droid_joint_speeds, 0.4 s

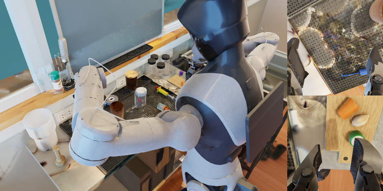R joints 52 -6 -44 -134 2 46 74, 315 -305 71, 23 1 -97, 6 -100 1, 41. L joints 105 25 -117 -117 -24 10 -54, 421 280 179, 39 -18 -90, -42 -91 0, 84. Camera -282 681 903, 54 -55 -64, -71 -70 0

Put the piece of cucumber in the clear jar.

[0.03, 0.32, -0.01, 0.02, -0.31, -0.16, 0.27, 0.65, 0.00, 0.00, 0.00, 0.00, 0.00, 0.00, 0.00, 0.30]
